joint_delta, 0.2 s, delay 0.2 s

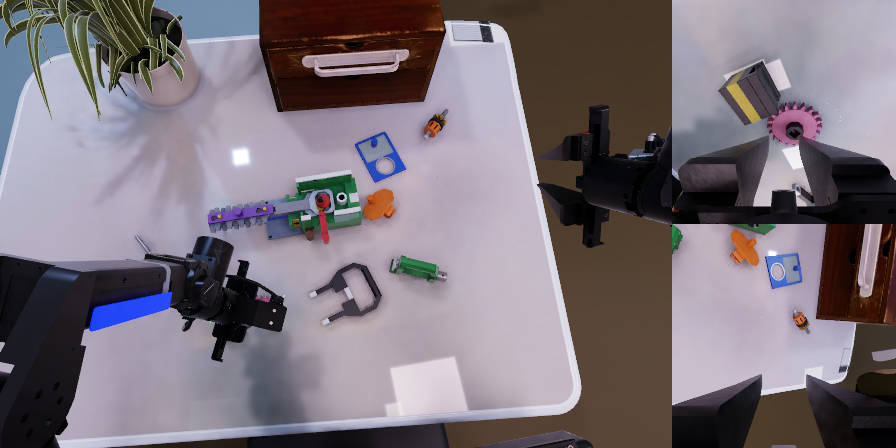R joints -24 85 60 -27 -23 70, 382 -354 292, 58 15 -80, 81 2 58, 39. L joints -20 127 58 -15 16 92, 279 129 43, -12 -22 -97, 93 -36 -3, 30. Camera 206 -40 759, 30 -3 -95, -16 -99 -2

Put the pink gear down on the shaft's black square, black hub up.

R500500500500500500499 L500495502516506492501
